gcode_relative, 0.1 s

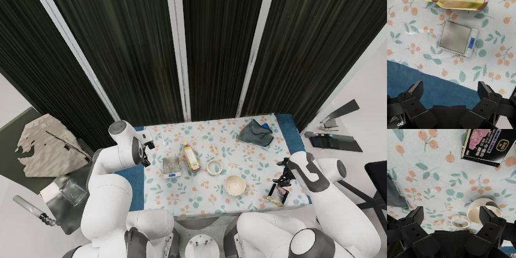R 291 -368 173, 26 44 -86, -93 35 -11, 85. L 336 303 235, 9 -10 -99, -89 -46 -3, 85. Camera -116 24 1233, 53 3 -85, 3 -100 -2

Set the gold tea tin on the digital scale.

T1 G91 G1 X-10.5 Y-3.6 Z-8.7 A2.1 B-0.7 C-1.3 S85.0
T2 G91 G1 X-0.1 Y0.2 Z-0.5 A0.1 B0.0 C0.2 S84.9
